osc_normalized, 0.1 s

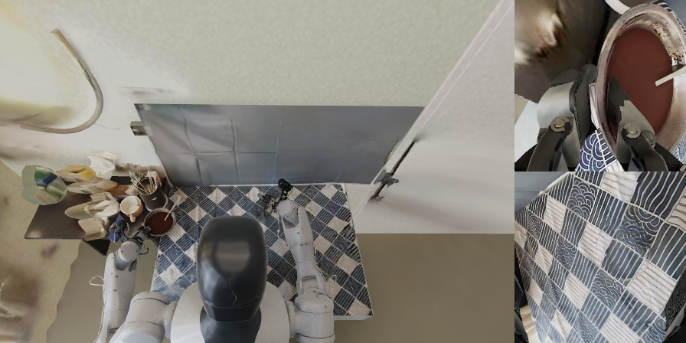R 567 -138 184, 62 38 -68, -21 -76 -62, 120. L 440 448 128, 79 -6 -61, 41 -69 60, 8. Camera -105 -49 1424, 56 -3 -82, -1 -100 3

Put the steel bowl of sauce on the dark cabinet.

[0.000, 0.000, 0.000, 0.000, 0.000, 0.000, -1.00, -0.040, 0.076, 0.001, -0.004, -0.006, 0.017, 1.00]
